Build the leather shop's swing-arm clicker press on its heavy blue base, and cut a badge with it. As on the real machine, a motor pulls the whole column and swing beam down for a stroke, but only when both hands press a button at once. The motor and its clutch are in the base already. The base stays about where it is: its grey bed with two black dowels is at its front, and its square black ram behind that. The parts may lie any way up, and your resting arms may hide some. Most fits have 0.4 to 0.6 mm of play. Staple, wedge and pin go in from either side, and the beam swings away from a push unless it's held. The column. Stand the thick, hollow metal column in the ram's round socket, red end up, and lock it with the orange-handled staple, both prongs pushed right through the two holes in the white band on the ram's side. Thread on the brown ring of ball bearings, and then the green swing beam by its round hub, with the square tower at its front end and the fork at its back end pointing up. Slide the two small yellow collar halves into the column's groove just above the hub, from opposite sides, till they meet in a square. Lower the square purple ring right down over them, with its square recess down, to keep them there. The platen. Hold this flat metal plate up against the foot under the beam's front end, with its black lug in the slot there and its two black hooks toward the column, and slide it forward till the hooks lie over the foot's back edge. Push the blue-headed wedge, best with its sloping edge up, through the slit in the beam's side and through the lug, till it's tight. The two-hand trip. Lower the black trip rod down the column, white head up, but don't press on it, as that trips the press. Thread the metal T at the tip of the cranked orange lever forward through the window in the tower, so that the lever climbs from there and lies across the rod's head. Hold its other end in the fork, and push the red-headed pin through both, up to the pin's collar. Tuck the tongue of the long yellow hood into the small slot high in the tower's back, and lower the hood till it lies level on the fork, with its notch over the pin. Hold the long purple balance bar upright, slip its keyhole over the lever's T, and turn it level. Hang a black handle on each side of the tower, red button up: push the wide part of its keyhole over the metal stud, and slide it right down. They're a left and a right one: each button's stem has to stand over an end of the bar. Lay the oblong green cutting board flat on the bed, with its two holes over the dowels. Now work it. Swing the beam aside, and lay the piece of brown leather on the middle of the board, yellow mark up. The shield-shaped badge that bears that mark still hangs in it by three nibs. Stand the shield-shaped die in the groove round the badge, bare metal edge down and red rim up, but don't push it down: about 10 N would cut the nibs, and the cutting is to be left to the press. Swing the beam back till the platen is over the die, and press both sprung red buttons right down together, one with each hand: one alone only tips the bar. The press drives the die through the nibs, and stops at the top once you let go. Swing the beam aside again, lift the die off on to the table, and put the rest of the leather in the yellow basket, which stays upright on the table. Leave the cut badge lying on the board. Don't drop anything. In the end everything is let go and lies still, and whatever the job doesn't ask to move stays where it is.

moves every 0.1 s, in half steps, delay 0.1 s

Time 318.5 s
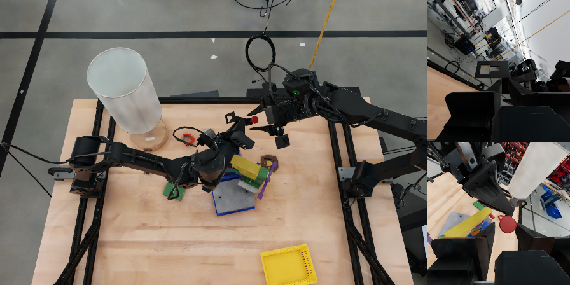C566 R523691352418558503476461589032 L518688353545499589547415476010

R490506500
R493504500
hold
hold
hold
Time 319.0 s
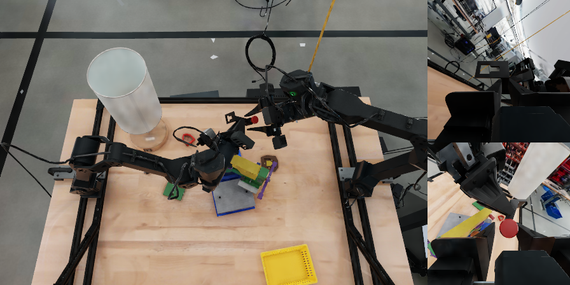C566 R521692352418558503476461589032 L518688353545499589547415476010

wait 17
R500500500498500501468
R500502500498500501468
R500500500500500500481
R501502502500500500482
R500500500500500500482
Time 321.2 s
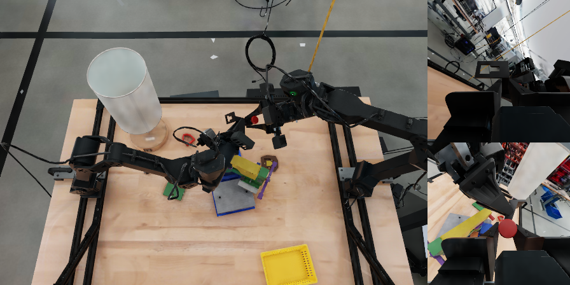C566 R521692352418557503476461589019 L518688353545499589547415476010

R500502500500500500482
hold
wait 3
L500500500500500500514
L500504500500500500514
L500500503500500500512
